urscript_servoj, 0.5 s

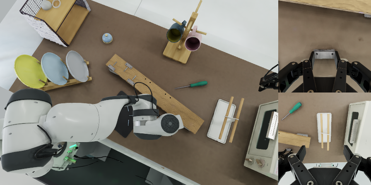R joints -1 6 6 -79 -2 82 6, 565 -369 381, -5 -5 -100, 0 -100 5, 88. L joints -36 17 -26 -122 11 138 -59, 313 -70 21, 0 0 -100, -11 -99 0, 47. Camera 228 16 979, 23 10 -97, 41 -91 0
servoj([-0.0253, 0.1096, 0.1025, -1.3751, -0.0416, 1.4270, 0.1027]) # right
rq_move(0) # right
servoj([-0.6261, 0.2997, -0.4563, -2.1264, 0.1982, 2.4006, -1.0279]) # left
rq_move(119) # left

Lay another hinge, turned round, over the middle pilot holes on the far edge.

servoj([-0.6007, 0.2558, -0.4799, -2.1182, 0.1703, 2.3530, -0.8595]) # left
rq_move(242) # left
